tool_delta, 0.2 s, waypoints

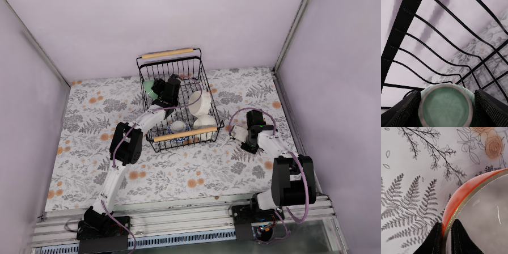R 246 948 442, 4 96 29, 44 -28 86, 7. L -160 901 746, -36 34 87, 61 79 -5, 56. Camera 1000, -1 87 49, 100 2 0

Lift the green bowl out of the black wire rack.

R500498492501500500517 L499502501498500500458
